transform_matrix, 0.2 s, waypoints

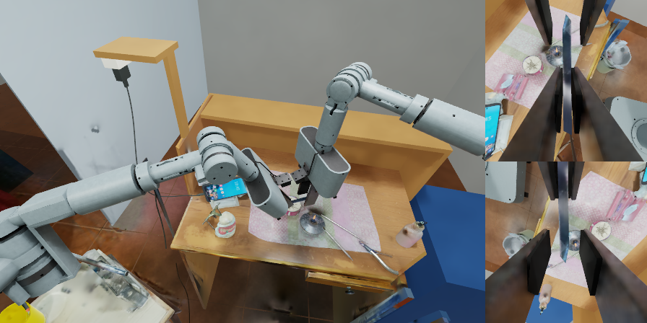R 684 -174 258, 0 1 -100, 96 27 0, 31. L 666 -116 252, 16 -55 -82, -96 -28 0, 8. Base. Camera 301 0 757, 72 0 -69, 0 -100 0
right matrix: -0.270 0.963 0.001 0.684 0.963 0.270 0.010 -0.174 0.010 0.003 -1.000 0.258; gripper: 0.031
left matrix: 0.227 -0.961 0.158 0.666 -0.785 -0.277 -0.554 -0.116 0.576 0.002 -0.817 0.252; gripper: 0.008
base: 0.000 0.000 0.000

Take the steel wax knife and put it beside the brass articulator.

right matrix: -0.269 0.963 -0.002 0.689 0.963 0.269 0.001 -0.194 0.001 -0.002 -1.000 0.272; gripper: 0.044
left matrix: 0.225 -0.961 0.158 0.666 -0.785 -0.275 -0.555 -0.116 0.577 0.001 -0.817 0.252; gripper: 0.000
base: 0.000 0.000 0.001
